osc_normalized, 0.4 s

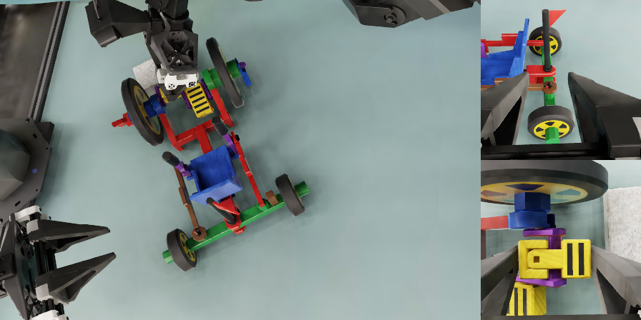R 133 135 81, -29 43 -86, 90 43 -9, 50. L -155 141 168, 44 -86 -25, -89 -45 1, 29. Camera -244 -205 707, 34 29 -89, 10 -96 -27

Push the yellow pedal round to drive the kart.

[0.039, 0.020, -0.022, -0.010, 0.011, 0.000, -0.17, 0.000, 0.000, 0.000, 0.000, 0.000, 0.000, 0.11]
